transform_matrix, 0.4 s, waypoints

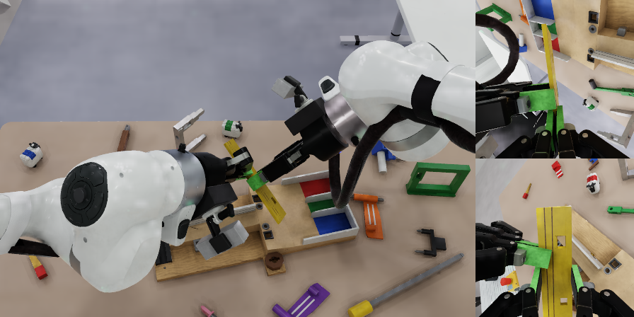R 460 1 177, -14 74 -66, 73 -37 -57, 41. L 463 31 196, 57 -51 -65, -11 73 -67, 5. Camera -13 47 836, 62 -1 -79, -2 -100 0
right matrix: 0.666 0.733 -0.139 0.460 0.565 -0.373 0.736 0.001 0.488 -0.569 -0.662 0.177; gripper: 0.041
left matrix: -0.818 -0.105 0.566 0.463 -0.449 0.733 -0.512 0.031 -0.360 -0.673 -0.646 0.196; gripper: 0.005

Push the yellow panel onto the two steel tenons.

right matrix: 0.669 0.731 -0.137 0.460 0.564 -0.379 0.734 -0.001 0.484 -0.568 -0.666 0.179; gripper: 0.053
left matrix: -0.819 -0.111 0.564 0.464 -0.450 0.733 -0.510 0.030 -0.356 -0.671 -0.650 0.196; gripper: 0.000
